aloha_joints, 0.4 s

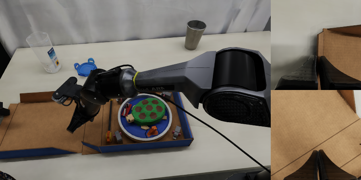R joints 63 131 -97 -8 36 11, 250 184 69, 24 37 -90, 84 -54 0, 0. L joints 52 125 -64 -49 49 84, 312 490 25, 40 -36 -84, -1 -92 39, 5. Camera -49 37 548, 63 -4 -78, -9 -100 -2
[0.903, 2.174, -1.126, -0.854, 0.856, 1.474, 0.05, 1.095, 2.287, -1.701, -0.135, 0.623, 0.200, 0.00]

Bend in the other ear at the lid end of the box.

[0.817, 2.066, -0.966, -0.919, 0.625, 1.557, 0.00, 1.212, 2.185, -1.592, -0.163, 0.622, 0.265, 0.00]
